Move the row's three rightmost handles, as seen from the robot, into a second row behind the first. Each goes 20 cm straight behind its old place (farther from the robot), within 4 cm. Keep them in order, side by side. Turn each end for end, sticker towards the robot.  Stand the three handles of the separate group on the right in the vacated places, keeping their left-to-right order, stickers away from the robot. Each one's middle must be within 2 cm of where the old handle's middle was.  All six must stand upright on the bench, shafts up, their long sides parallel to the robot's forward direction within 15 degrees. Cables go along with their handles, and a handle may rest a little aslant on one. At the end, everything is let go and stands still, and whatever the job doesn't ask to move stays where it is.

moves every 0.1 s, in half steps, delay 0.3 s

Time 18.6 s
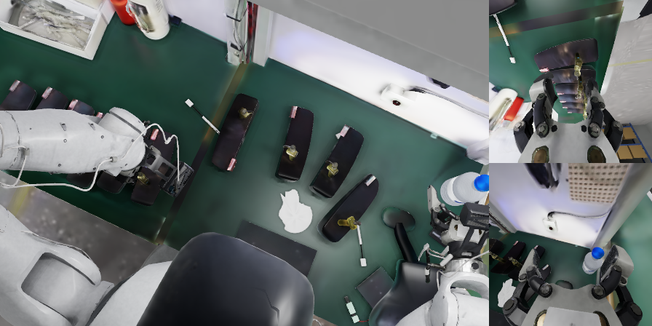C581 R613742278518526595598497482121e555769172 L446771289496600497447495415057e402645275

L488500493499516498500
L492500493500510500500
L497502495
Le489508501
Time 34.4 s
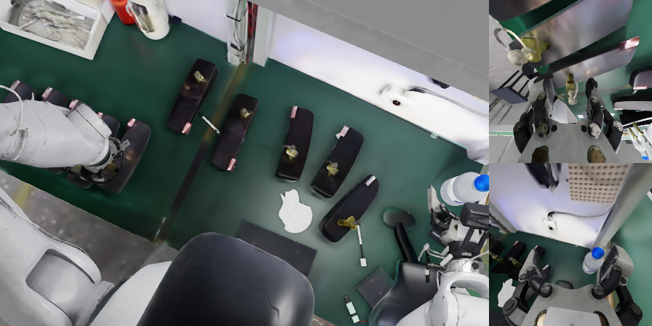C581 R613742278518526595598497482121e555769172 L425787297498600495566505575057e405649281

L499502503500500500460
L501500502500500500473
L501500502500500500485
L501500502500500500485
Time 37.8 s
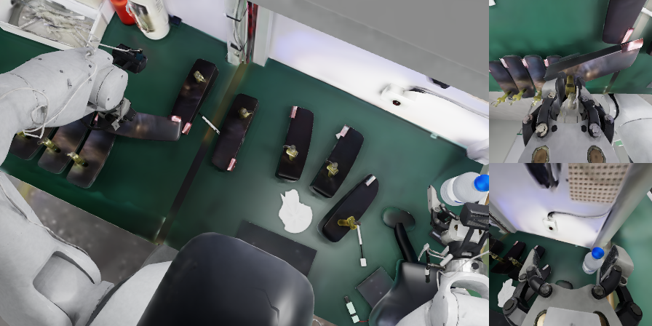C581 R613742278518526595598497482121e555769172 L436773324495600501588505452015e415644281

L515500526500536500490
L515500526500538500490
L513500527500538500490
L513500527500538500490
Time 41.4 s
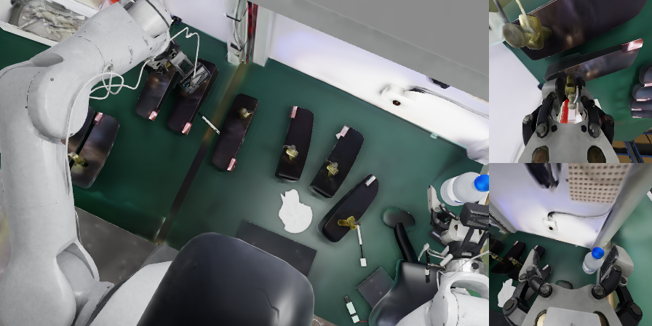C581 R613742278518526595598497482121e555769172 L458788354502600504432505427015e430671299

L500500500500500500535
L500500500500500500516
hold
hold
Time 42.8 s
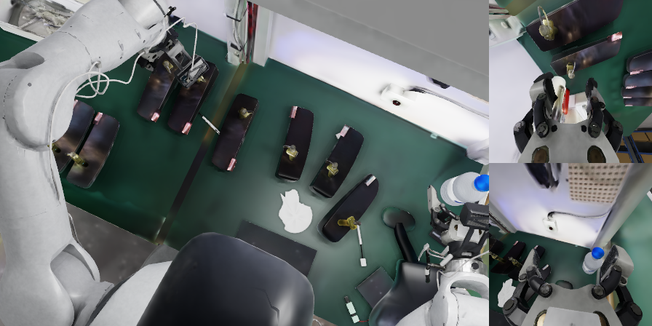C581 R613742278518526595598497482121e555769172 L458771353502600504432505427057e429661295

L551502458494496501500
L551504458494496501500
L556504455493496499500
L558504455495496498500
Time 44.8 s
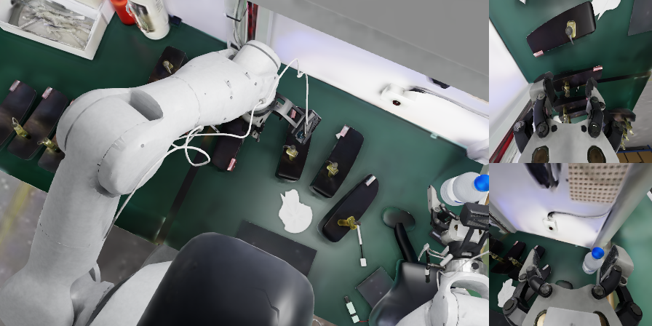C581 R613742278518526595598497482121e555769172 L518769311513598486446496416057e463655281

L522504481497498499500
L519502484e496510511
L516502488e491510513
L518500487496498497500
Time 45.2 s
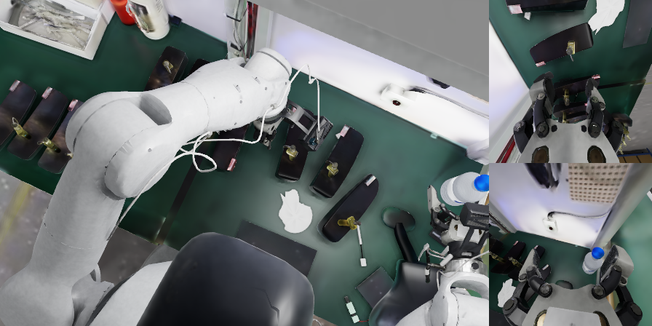C581 R613742278518526595598497482121e555769172 L523769307515598485447495415057e464656281

L513502490
L509502491
L511502490
L513502490497500499500e495510509
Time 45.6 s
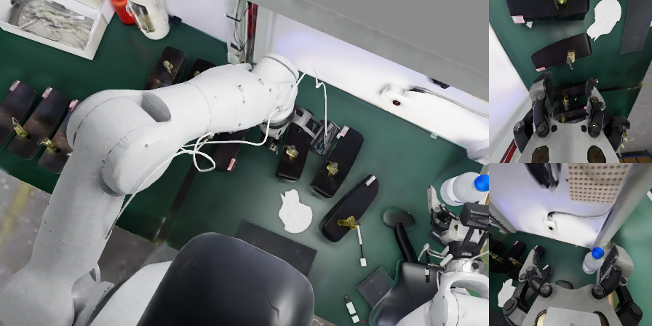C581 R613742278518526595598497482121e555769172 L526769306516597484448495415057e464657282

L507502492e491510513
L503500496
hold
hold
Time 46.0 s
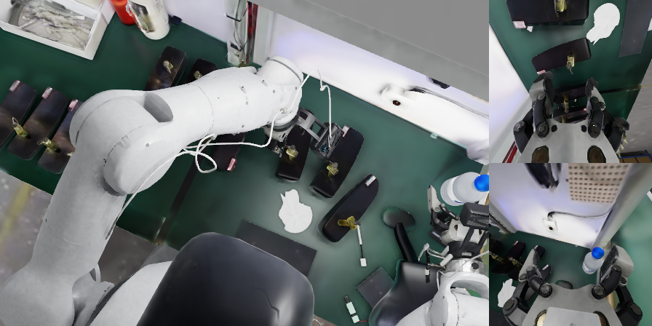C581 R613742278518526595598497482121e555769172 L528769304516597484448494415057e465657282

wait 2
L504516494
L509532491
L511546486
L514550487
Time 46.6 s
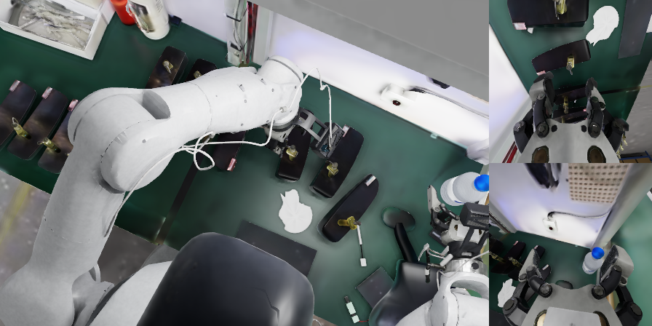C581 R613742278518526595598497482121e555769172 L529770304517597483448494415057e464659283

L508532489e501528515
L507528492e497526517
L512528492
L508530489
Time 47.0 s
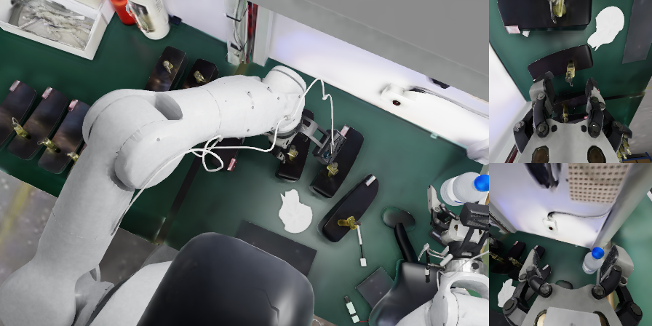C581 R613742278518526595598497482121e555769172 L530778302516597484448494415057e467664285

L507522492
L506518495
L505516496
L505514496e494518512
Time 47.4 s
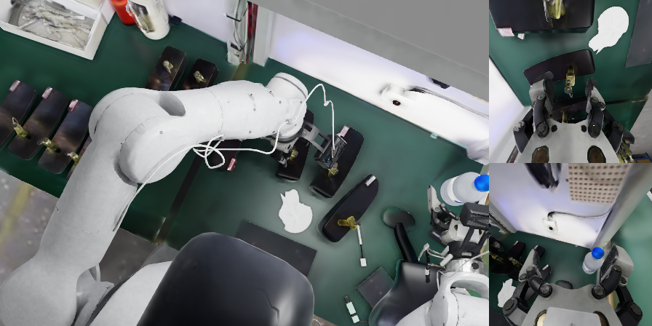C581 R613742278518526595598497482121e555769172 L532783300516597483448494415057e467668287

L503514496e493518512
L506512495
L505514496500498500500
L504510498
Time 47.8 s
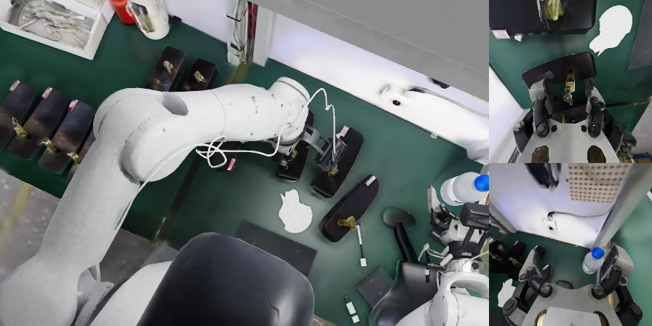C581 R613742278518526595598497482121e555769172 L533786300516597483448494415057e468671288

L501504497498500501460
L500500500500500500460
L499500498500500500460
L499500498500500500474
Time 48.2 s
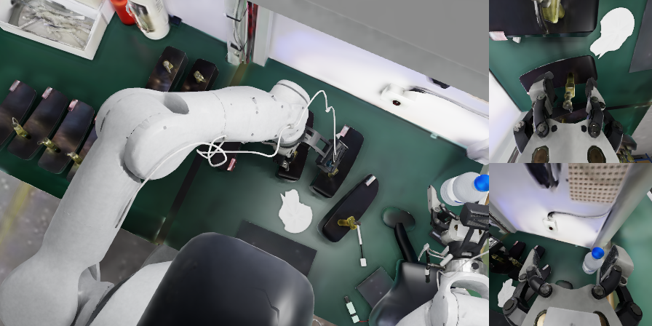C581 R613742278518526595598497482121e555769172 L534788299516597483449494414045e468673288

L499500498500500500486
L499500498500500500486
L500500500500500500486
hold
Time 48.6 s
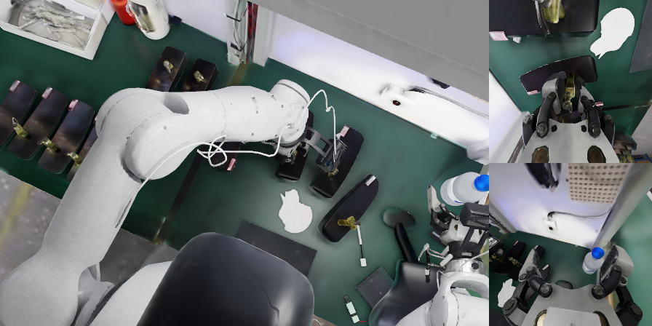C581 R613742278518526595598497482121e555769172 L534788299516597483449494414015e468672288

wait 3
L496486495
L489470492
L481446487
L476430483
L469434477502502499490
L465444472e453448494
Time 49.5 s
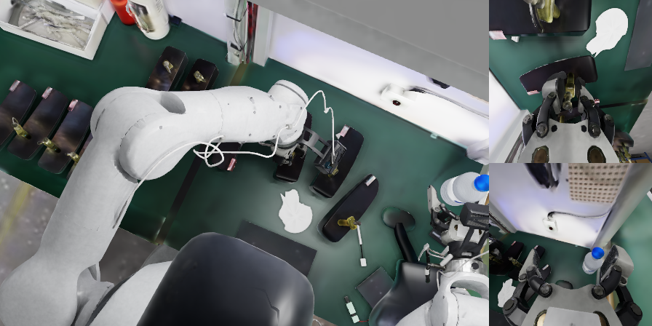C581 R613742278518526595598497482121e555769172 L531783297516597483449493414015e465667287

L457460465500504500490e448458498
L452470461
L449484458
L446492457500504500490
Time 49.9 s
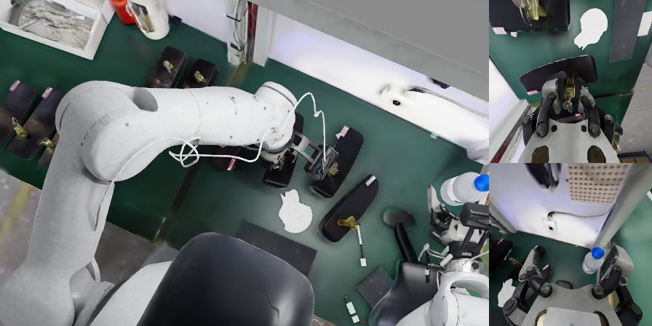C581 R613742278518526595598497482121e555769172 L524773293516597483448494415015e458657286

L444496458
L443498460
L443498463500502500490e450484502
L439498465e446488503
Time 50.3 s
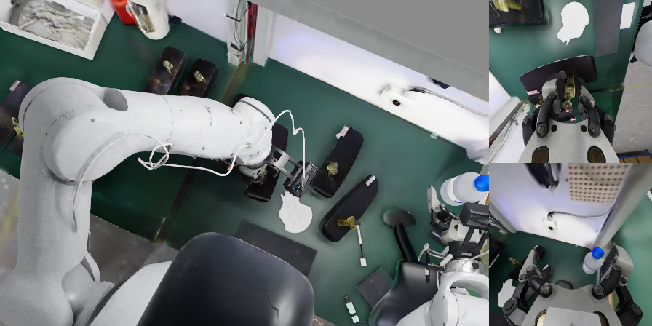C581 R613742278518526595598497482121e555769172 L512770283515597483446494416015e448650285

L440496467499504498490
L436496468
L435498476500502500490
L435498480
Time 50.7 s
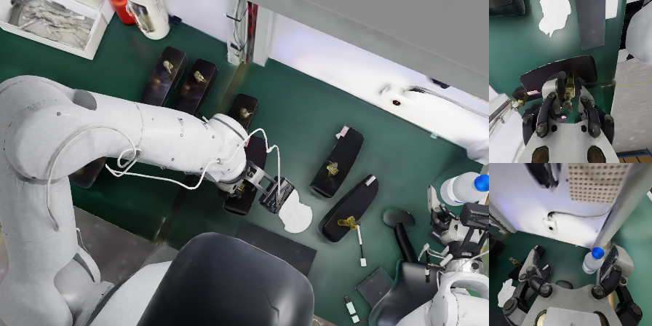C581 R613742278518526595598497482121e555769172 L501770277515597483445494417015e440647284

L433498485500502500490
L432498488500504500490e429500496
L433498494e422506495
L432498497499502498490
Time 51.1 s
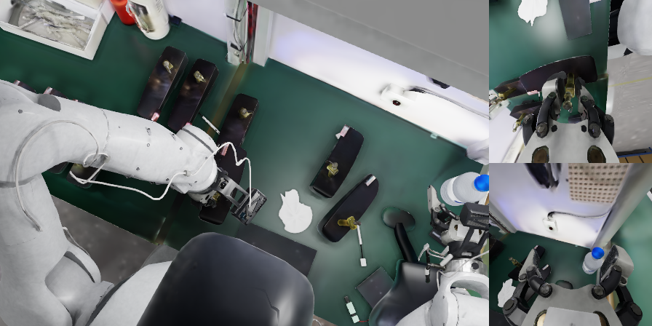C581 R613742278518526595598497482121e555769172 L486770272514597482442494419015e427645283

L432498506
L433498508497500499490
L434498514500502500490
L435498518
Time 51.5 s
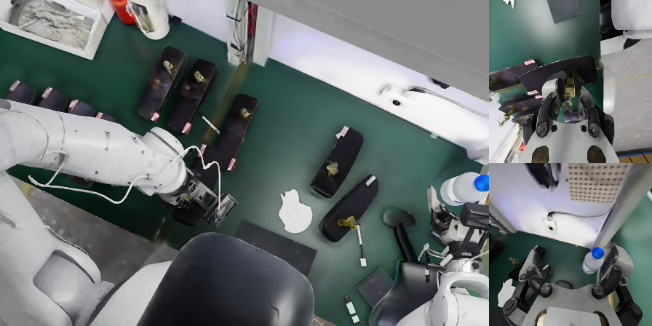C581 R613742278518526595598497482121e555769172 L472770272514597482440494420015e413645280

L438498523e420524472
L440498527499500498490e421528469
L442498532
L442498536500500500490
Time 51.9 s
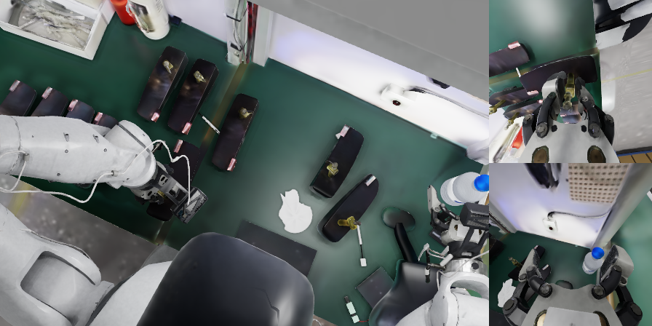C581 R613742278518526595598497482121e555769172 L459770275513597482439494421015e400647276

L443498538
L444498540502500499490
L443502538
L445506537499500498490e496492487
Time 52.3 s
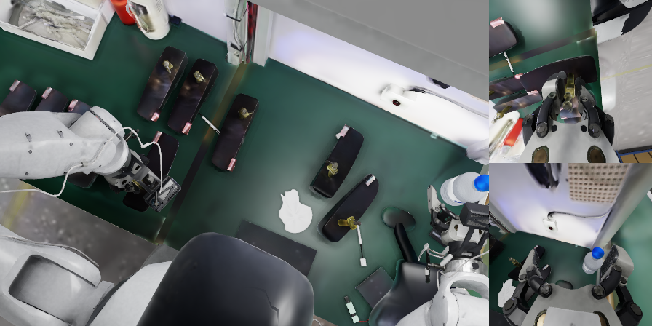C581 R613742278518526595598497482121e555769172 L446770280513597481437493423015e388651270

L451524532e511494508
L454542529501500502490
L475532512
L487530506e513504523
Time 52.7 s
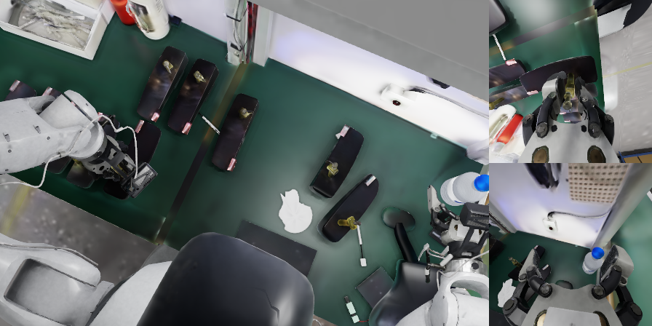C581 R613742278518526595598497482121e555769172 L434772289514597481436494424015e383653266

L490534507e517506527
L485536505
L492528506
L494522507
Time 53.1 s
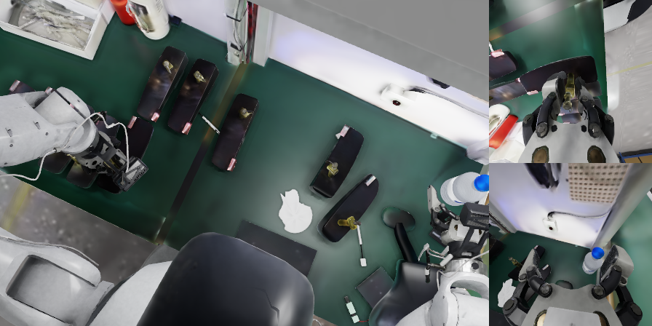C581 R613742278518526595598497482121e555769172 L430779291514597481436494423015e384655270

L496518506e509504514
L495516504e510502513
L495512503
L497512504
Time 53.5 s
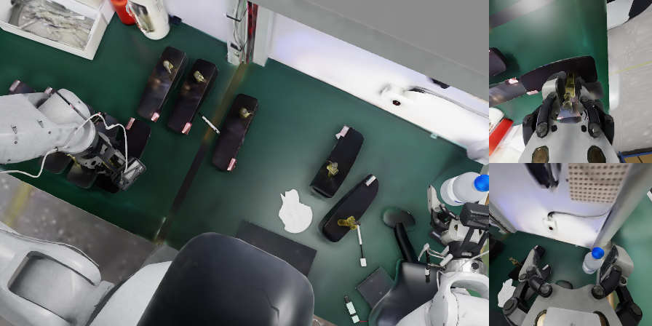C581 R613742278518526595598497482121e555769172 L428784292514597481436494423015e385658273

L498514505
L496514506
L498508505
hold
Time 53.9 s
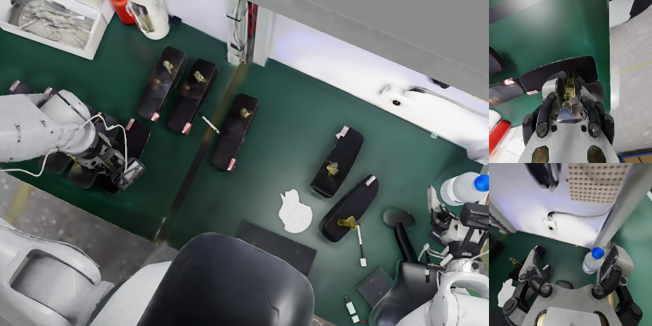C581 R613742278518526595598497482121e555769172 L427786292513597480436493423015e386658275

hold
hold
hold
hold
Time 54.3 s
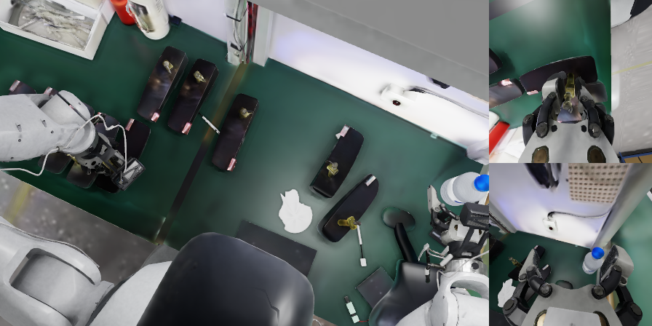C581 R613742278518526595598497482121e555769172 L427787292513597480436493423015e385660276

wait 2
R490504502494494501460 L500500500500502500540
R480508505490490502460 L500500500500502500540
R465514510483482501460 L502500499500500500536
R453520513477474502468 L499500498500500500517
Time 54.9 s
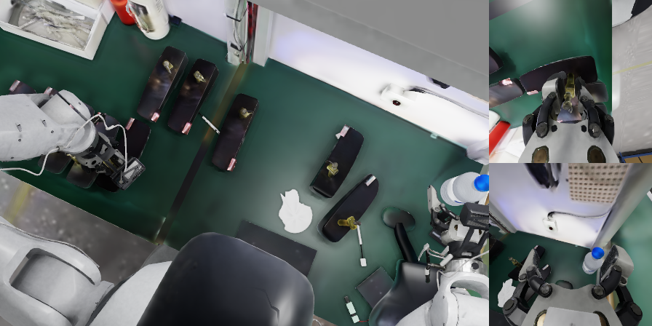C581 R612742278517527595599497483115e556769172 L427787292513597481436494424018e385660276

R451520514474472501481 L499500498500500500505
R451520512473474499492e582464485
R451520512472474498500e589456482 L502478499
R450528511471472496500 L503456501
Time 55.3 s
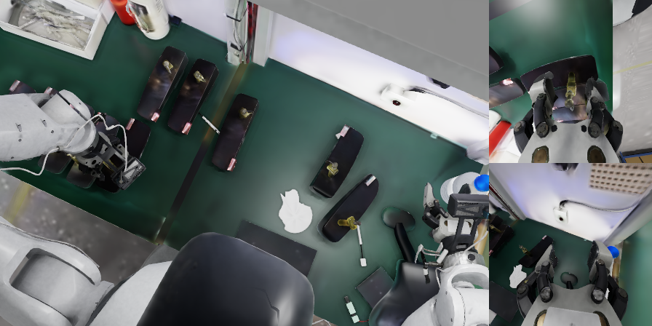C581 R603747280500543590600498501060e566766172 L427787293513597481436494424057e386659275

R458522509476476496500 L501438506
R464516508482482495500e564454496 L499430507
R469514508485482496500e566448491 L499426507e527438458
R481514502488488497500 L500450504e529454473
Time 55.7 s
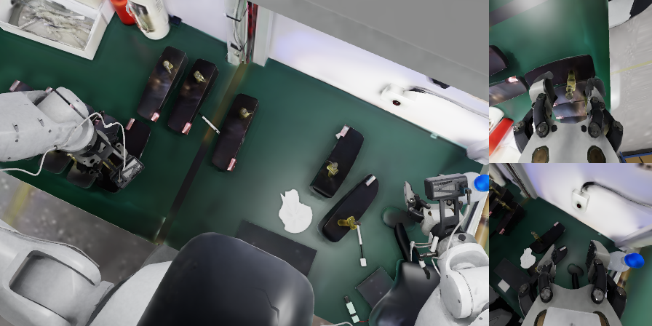C581 R593752282485559579598499520059e580758171 L427780293514597480436494424057e387654272

R476514505485486496500 L488456517
R459522506477478493500e555450523 L480448527
R469514508484484494500e553444510 L482460531
R471516505485482492500 L476474538504498500500e522480494
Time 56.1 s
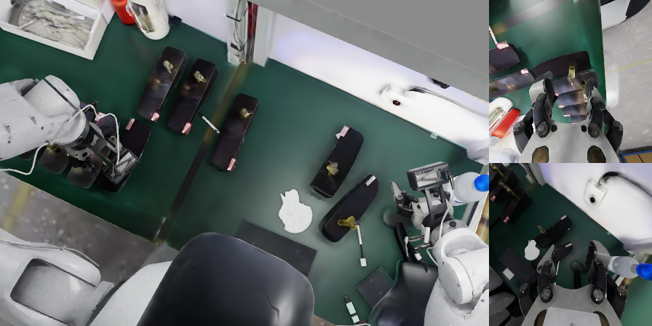C581 R587755283478568570595500531059e590751172 L427768293514597479435493424057e391645266

R456524505478476491500 L465476548e524484504
R447526510475472490500e528466564 L452478558503500501500
R446522512477472489500e527460567 L455482559504498500500
R453526509477472484500 L458482560
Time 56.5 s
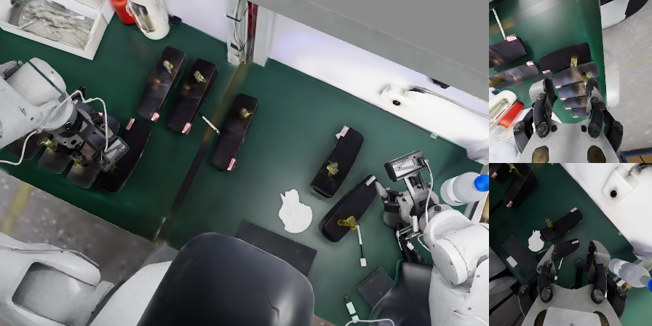C581 R578760284472579555590500545059e597743178 L422761301514597481435495424057e393642264

R452524510480474485500 L460484555e514504520
R469514506487484491500e523452538 L475490536e517500516
R480508505491488491500e516462528 L476492529502500499500
R487510504491490491500 L476492529
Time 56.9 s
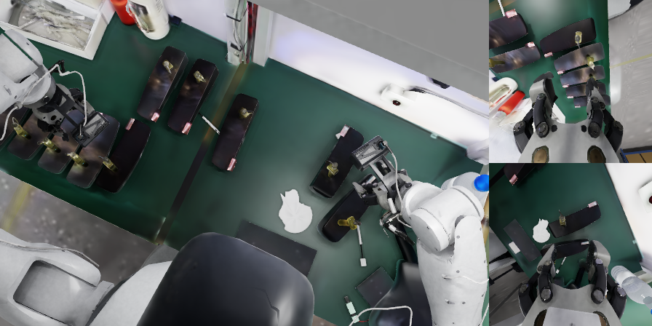C581 R567765286470589536579502561059e601737190 L414757313516597483436497424057e394643266

R481510502492490493500 L476492529
R484508503494492496500 L483494524
R490504502496494497500 L488496517
Re513470505 L491496513
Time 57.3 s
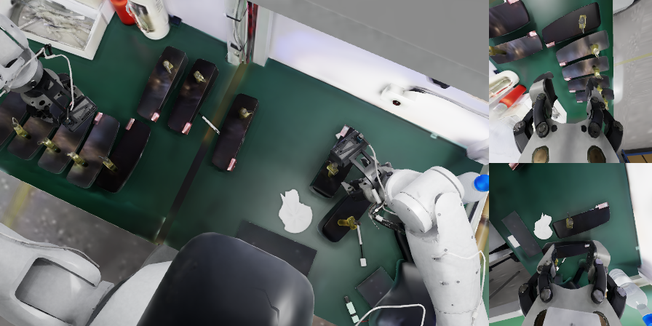C581 R564767286472592528575502566059e604731196 L410755318516597483435497424057e396644269

Re515464499 L493496512e511498508
R506498499 L491496513e511498508
L488498512
L488498512503498501500
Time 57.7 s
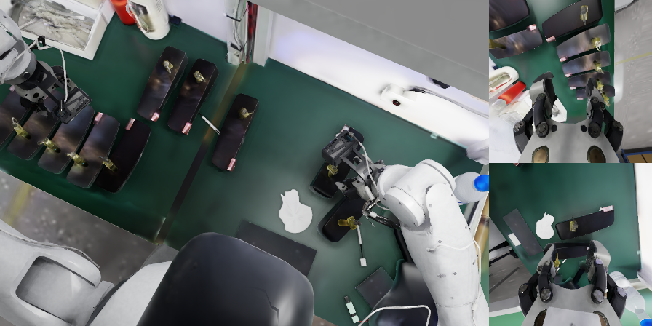C581 R561768286473593525572503569059e605727199 L408754321516597483435498424057e396644270

Re513466498 L490496511
Re515458499 L494498507
R507498501 L497500504
hold
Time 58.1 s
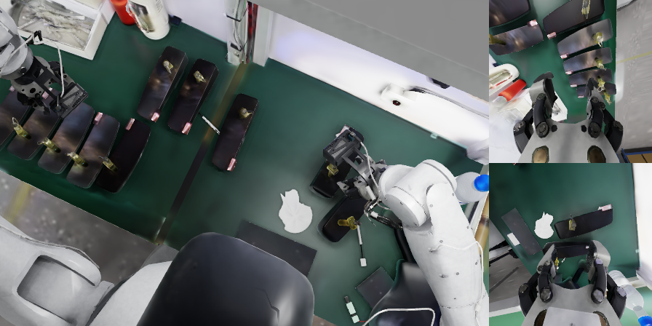C581 R561768286472593525572503569059e606725199 L406754323516597484436498423057e397645271

hold
hold
hold
hold
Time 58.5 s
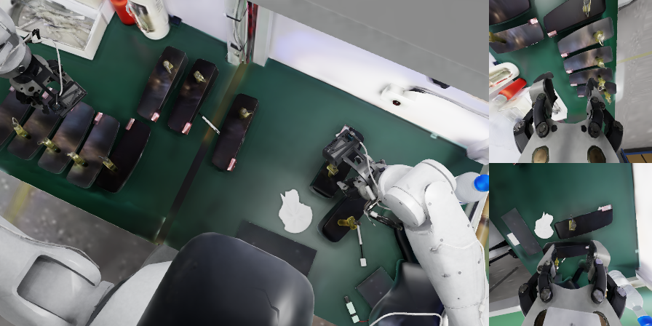C581 R562768287473593525572502569059e607721199 L406754324516598485436498423057e397645271

hold
hold
hold
hold
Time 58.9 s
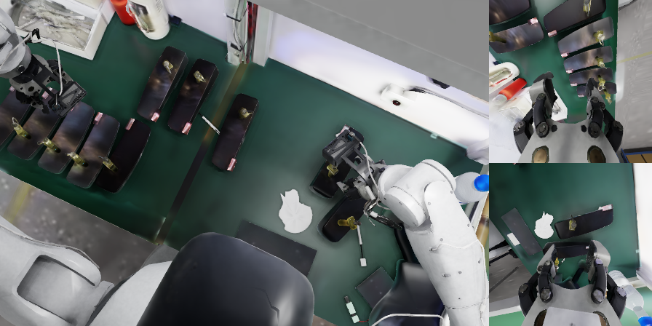C581 R562768287473593525572502569059e607721198 L406754324516598485436498423057e397645271

R495516503
R490532507498502501500
R484548508
R480554509498502501500e495502513
R487536504e502492508
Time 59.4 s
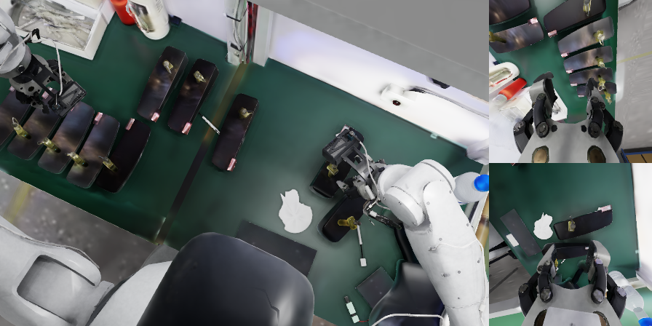C581 R562770287473593526573502569059e607721199 L406754324516598485436498423057e397645271

R493528503
R492528511
R487532506
R490526502500502500500
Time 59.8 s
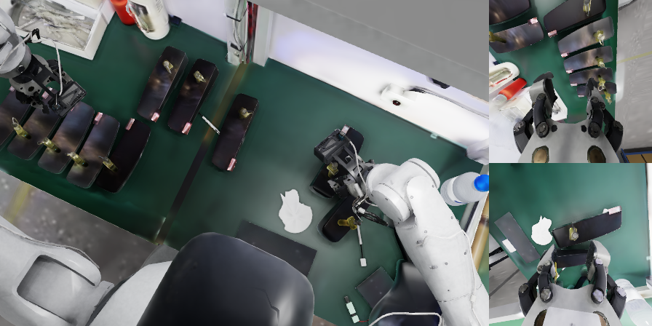C581 R559778289473593525574503567059e606722201 L406754324516598485436498423057e397645271

R492520502
R491518500e499494507
R492518502e500492509
R495514503
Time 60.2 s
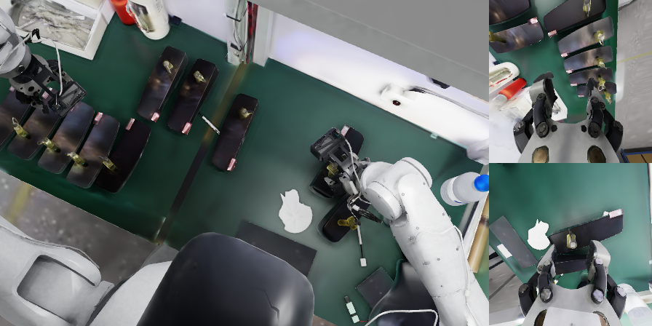C581 R558783291474593526575502567059e605723202 L406754324516598485436498423057e397645271

R495514504
R493514503
R496510500
R495506498498500501460
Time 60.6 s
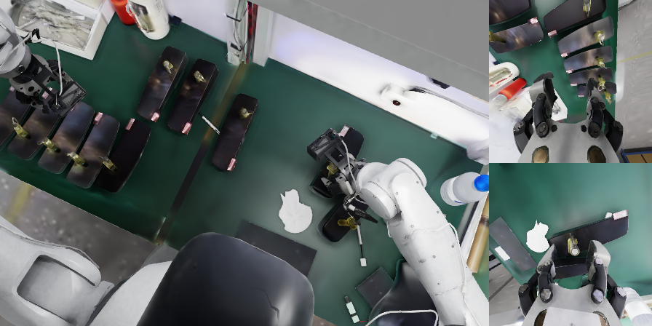C581 R556786291474593526575502567059e605723203 L406754324516598485436498423057e397645271

R497504499500500500460
R497502499500500500460
R497502499500500500474
R497502499498498501485
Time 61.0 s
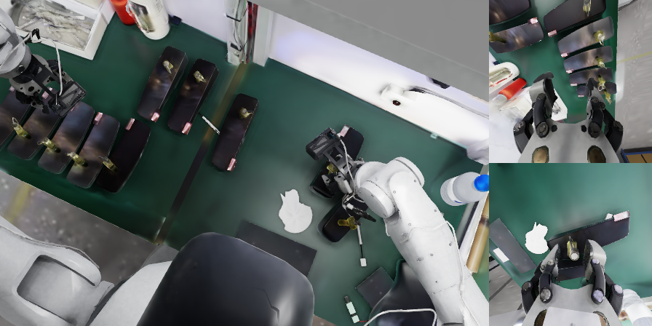C581 R556787292474593526575502566036e605723204 L406754324516598485436498423057e397645271

R499502498498498501485
R499502498499500498485
hold
hold
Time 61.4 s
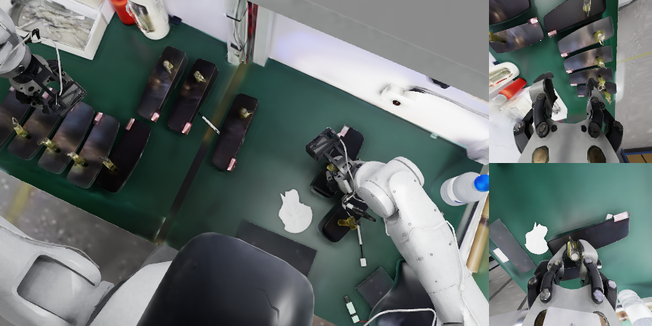C581 R556787292473593526575503567016e605723204 L406754324516598485436498423057e397645271

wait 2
R492488497
R484472494
R471446496501498502490
R466424503
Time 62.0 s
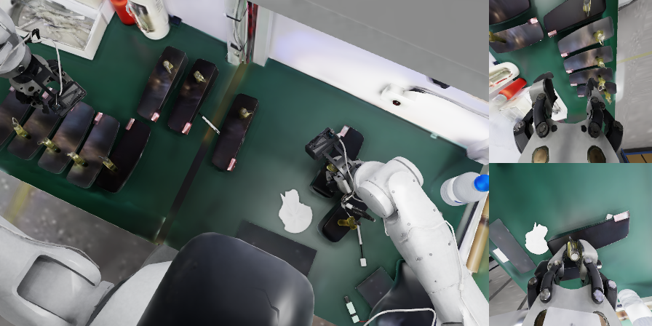C581 R556787291474593525575503566016e605723204 L406754324516598485436498423057e397645271

R459424506
R453434503504496500490
R445452497e497472526
R438464496e496472529
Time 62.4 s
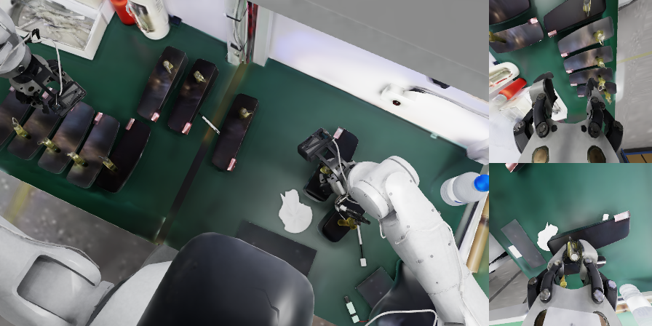C581 R549777289473593524574504567016e605720206 L406754324516598485436498423057e397645271

R435478493504496498490
R430486493
R430492493
R430492493502496499490
